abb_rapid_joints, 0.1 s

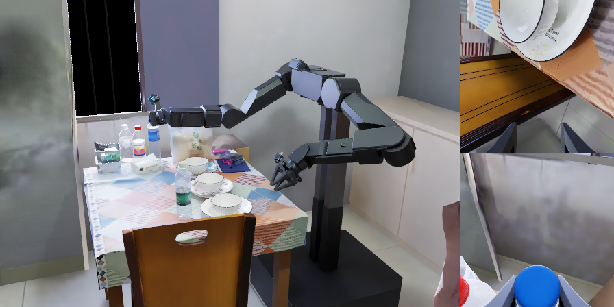R joints -62 3 2 -31 5 -69 32, 649 -427 220, 30 -87 -39, -95 -33 0, 30. L joints 4 -73 -42 129 0 0 -51, 330 313 137, 78 2 -63, -61 -22 -76, 33. Camera 974 1634 796, -31 -89 -34, -94 33 0
T_ROB_R: MoveAbsJ [-61.8,3.3,1.8,-31.1,5.4,-69.3,32.2], vmax, fine, tool0;
T_ROB_R: g_MoveTo 30.3;
T_ROB_L: MoveAbsJ [4.1,-72.5,-41.5,128.7,-0.2,-0.4,-51.3], vmax, fine, tool0;
T_ROB_L: g_MoveTo 32.9;

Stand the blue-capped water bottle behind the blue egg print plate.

T_ROB_R: MoveAbsJ [-61.7,3.6,1.7,-31.3,5.5,-69.2,32.7], vmax, fine, tool0;
T_ROB_R: g_MoveTo 0.0;
T_ROB_L: MoveAbsJ [4.4,-72.5,-41.5,129.0,0.2,-0.7,-51.6], vmax, fine, tool0;
T_ROB_L: g_MoveTo 34.0;
